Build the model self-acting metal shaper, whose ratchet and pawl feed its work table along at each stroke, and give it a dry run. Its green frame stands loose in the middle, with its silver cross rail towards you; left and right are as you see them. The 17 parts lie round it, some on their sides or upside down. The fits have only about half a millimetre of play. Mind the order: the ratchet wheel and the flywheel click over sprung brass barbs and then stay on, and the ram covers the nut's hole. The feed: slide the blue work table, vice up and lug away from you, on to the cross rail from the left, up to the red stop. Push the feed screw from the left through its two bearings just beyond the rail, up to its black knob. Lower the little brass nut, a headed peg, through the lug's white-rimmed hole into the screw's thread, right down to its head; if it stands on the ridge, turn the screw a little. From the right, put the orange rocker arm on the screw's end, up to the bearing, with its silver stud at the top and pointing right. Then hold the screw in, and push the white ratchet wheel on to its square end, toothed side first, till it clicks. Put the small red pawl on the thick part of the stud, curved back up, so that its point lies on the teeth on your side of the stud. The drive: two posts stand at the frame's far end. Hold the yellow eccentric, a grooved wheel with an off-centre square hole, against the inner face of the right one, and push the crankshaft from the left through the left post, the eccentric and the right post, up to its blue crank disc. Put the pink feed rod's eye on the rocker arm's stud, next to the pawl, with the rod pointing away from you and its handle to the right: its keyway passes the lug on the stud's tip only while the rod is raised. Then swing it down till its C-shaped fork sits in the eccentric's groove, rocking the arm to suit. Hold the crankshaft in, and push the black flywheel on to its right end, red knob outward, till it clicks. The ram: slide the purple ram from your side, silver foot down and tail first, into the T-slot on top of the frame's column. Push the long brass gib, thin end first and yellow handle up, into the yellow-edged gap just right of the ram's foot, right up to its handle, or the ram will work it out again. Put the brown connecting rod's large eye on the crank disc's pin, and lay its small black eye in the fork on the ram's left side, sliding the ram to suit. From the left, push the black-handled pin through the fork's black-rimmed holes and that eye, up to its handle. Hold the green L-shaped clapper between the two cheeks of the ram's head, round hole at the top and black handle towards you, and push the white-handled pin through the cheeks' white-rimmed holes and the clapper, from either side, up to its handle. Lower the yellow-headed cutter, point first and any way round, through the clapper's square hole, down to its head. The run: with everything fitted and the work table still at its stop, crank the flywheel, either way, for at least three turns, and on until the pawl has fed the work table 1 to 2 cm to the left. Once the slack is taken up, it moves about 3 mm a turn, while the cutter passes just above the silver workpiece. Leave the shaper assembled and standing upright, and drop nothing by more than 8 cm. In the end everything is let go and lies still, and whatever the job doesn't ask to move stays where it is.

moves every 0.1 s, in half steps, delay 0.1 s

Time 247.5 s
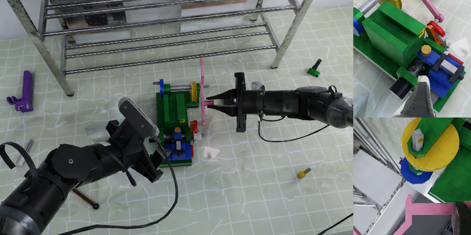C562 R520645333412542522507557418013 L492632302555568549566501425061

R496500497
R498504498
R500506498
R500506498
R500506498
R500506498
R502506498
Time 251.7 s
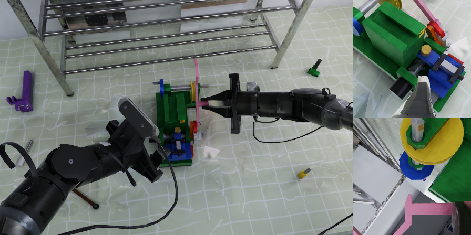C562 R516644332411541522507559419013 L492632302555568549566501425061

hold
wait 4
R500500502496500499490
R498502502492500499490
R500506502486500498490
R502508502482500498490
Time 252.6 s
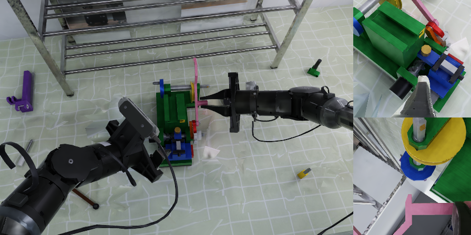C562 R516644333411541522506557418013 L492632302555568549566501425061

R504508503480500497490
R502508502478498499490
R502506500480498499490
R501504496482498500490
R501502494482498500490
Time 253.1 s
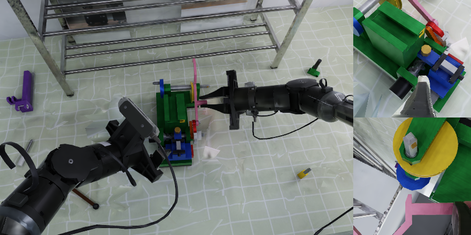C562 R516646334412545517507546411013 L492632302555568549566501425061

R501502494484498500490
R501502492484496500490
R503502490484496500490
R504500488482498502490
R504500486482498500490
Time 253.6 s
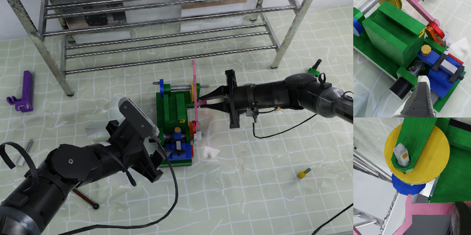C562 R516647333413547512507536407013 L492632302555568549566501425061

R504502486484498500490
R504502486486498500490
R504504488486498500490
R504504486486498500490
R504504486486498500490
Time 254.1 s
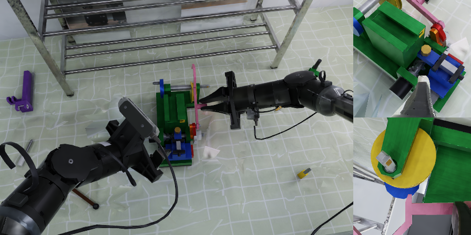C562 R516647332413548507507527404013 L492632302555568549566501425061

R504506484486498500490
R504508484484496500490
R504508484484496500490
R504510486482496498490
R503510490482498498490
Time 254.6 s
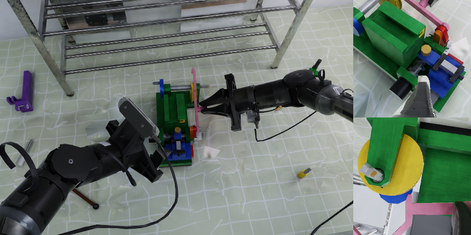C562 R516648330413549503507518402013 L492632302555568549566501425061

R503508494484498498490
R503508494486498498490
R503504494490498499490
R503504494494498499490
R503502494
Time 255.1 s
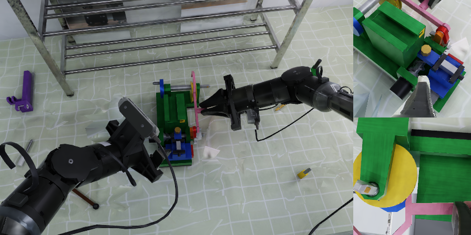C562 R516649330413550499507510401013 L492632302555568549566501425061

R503502494
R503502494
R503502494
R503502496
hold
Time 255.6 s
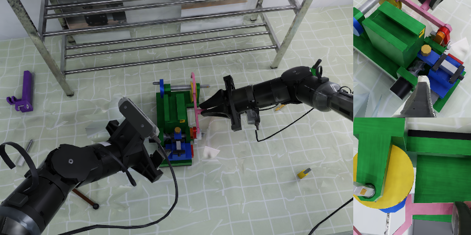C562 R516649329413550497508509401013 L492632302555568549566501425061

hold
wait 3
R502502500498500502508
R504504501496502501500
R502504500
hold
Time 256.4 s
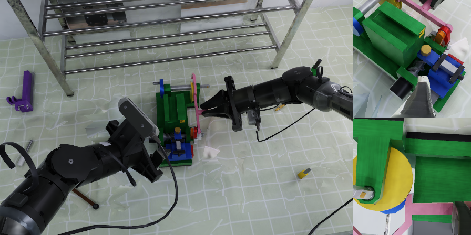C562 R516649329413550497508508401013 L492632302555568549566501425061

R500502500
R498504500
R498504500
R498504502
R498504500
R496504499
R496506499
R496506499
R496508499
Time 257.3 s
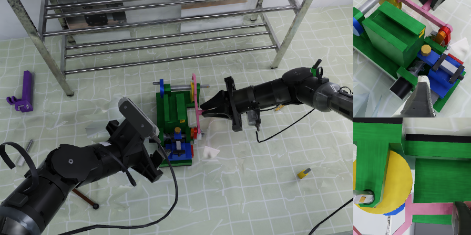C562 R516650329413549497507507401013 L492632302555568549566501425061

R498510500
R498512500
R498512500
R498514498
R498516498
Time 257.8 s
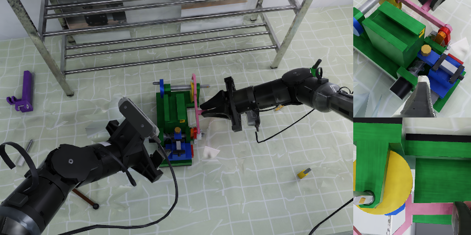C562 R516650329413548497507507400013 L492632302555568549566501425061

R498516500
R498516500
R500516500
R500516500
R500514500
R500514500
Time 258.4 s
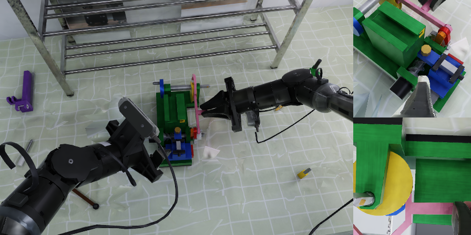C562 R516650329412548497507507400013 L492632302555568549566501425061

R500514500
R500512500
R500510500
R500508500
R500506500
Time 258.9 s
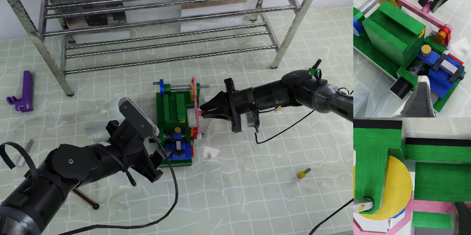C562 R516651329412548497507507400013 L492632302555568549566501425061

hold
hold
hold
hold
hold
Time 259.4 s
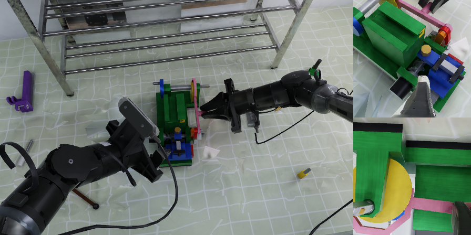C562 R516652329413549498507507400013 L492632302555568549566501425061

hold
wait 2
R500496502500498500514
R500492502500500500500
R500488502500500502495
R497478504501500504488
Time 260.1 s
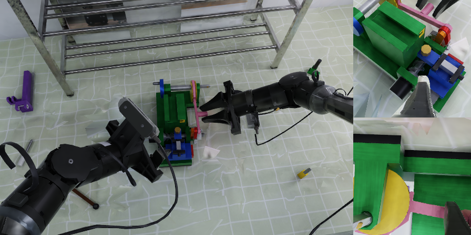C562 R517654329414551497507507400023 L492632302555568549566501425061

R498478502501500506493
R498478502
R498478502
R498478502
R498478502499502506507
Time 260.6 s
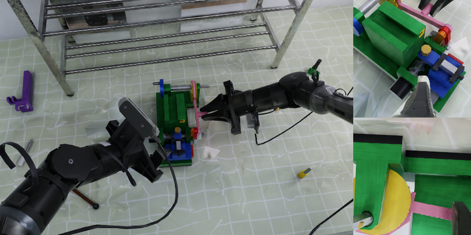C562 R517654329414551497508508401014 L492632302555568549566501425061

R498480502499500504507
R500484502
R500486502
R500490502
R500494502
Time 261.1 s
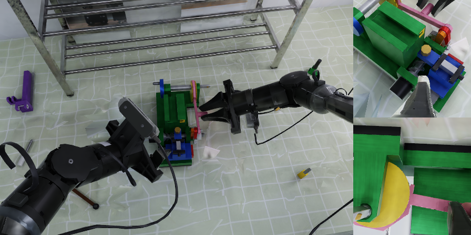C562 R516652329413549497508507401020 L492632302555568549566501425061

hold
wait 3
R508494501
R514488502
R526476501
R538468503
